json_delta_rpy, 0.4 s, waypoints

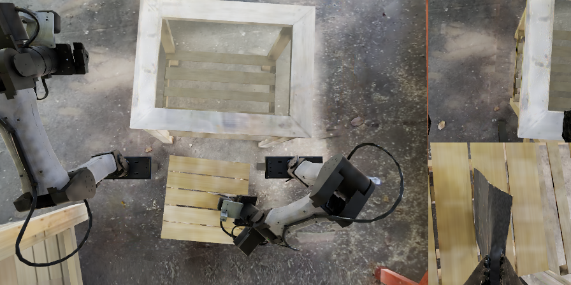R -114 -84 4, 30 43 -85, 95 -22 22, 8. L 276 352 315, 48 1 -88, 1 -100 0, 94. Camera 6 9 941, 9 -3 -100, 0 -100 3

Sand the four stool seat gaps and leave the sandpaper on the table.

{"right": {"position": {"x": 0.0, "y": -1.2, "z": -4.2}, "rotation": {"roll": 0.2, "pitch": 0.5, "yaw": 0.0}, "grip": 0.00}, "left": {"position": {"x": -0.1, "y": -0.1, "z": 0.2}}}
